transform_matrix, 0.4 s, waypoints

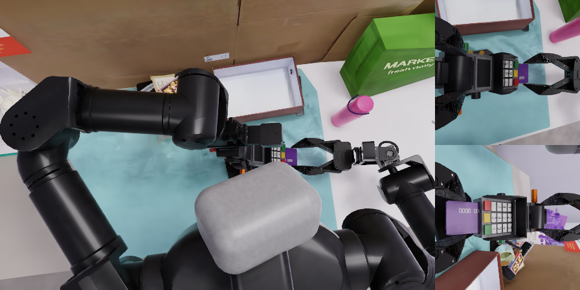R 228 -202 151, 15 94 -29, 99 -16 0, 53. L 252 -50 255, -7 -35 -94, -99 16 1, 54. Camera 139 44 1116, 16 -2 -99, -12 -99 0
right matrix: 0.048 0.988 0.150 0.228 0.291 -0.157 0.944 -0.202 0.956 -0.001 -0.295 0.151; gripper: 0.053
left matrix: -0.143 -0.988 -0.065 0.252 -0.925 0.157 -0.347 -0.050 0.353 0.011 -0.936 0.255; gripper: 0.054

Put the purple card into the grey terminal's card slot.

right matrix: 0.045 0.988 0.148 0.228 0.290 -0.155 0.944 -0.196 0.956 0.000 -0.294 0.155; gripper: 0.012
left matrix: -0.143 -0.988 -0.065 0.252 -0.925 0.157 -0.346 -0.050 0.352 0.010 -0.936 0.255; gripper: 0.013
